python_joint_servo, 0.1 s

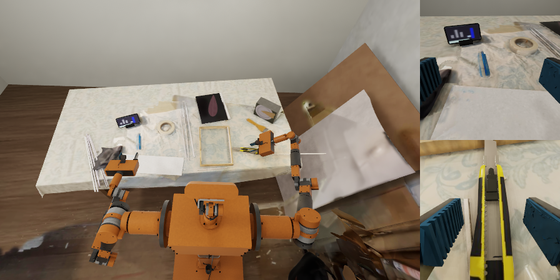R joints 148 -68 -112 -34 74 90 -91, 606 -279 41, 7 69 -72, 99 -10 0, 53. L joints -66 -67 89 -143 1 53 -26, 445 498 186, 92 2 -39, 3 -100 2, 88. Camera -180 4 1348, 54 1 -84, 3 -100 1
right.servo_j([2.580, -1.185, -1.946, -0.592, 1.295, 1.576, -1.594])
right.gripper.move(0.053)
left.servo_j([-1.144, -1.163, 1.561, -2.502, 0.023, 0.919, -0.449])
left.gripper.move(0.088)

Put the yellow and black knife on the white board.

right.servo_j([2.579, -1.188, -1.948, -0.578, 1.295, 1.568, -1.607])
right.gripper.move(0.052)
left.servo_j([-1.135, -1.167, 1.560, -2.495, 0.023, 0.903, -0.445])
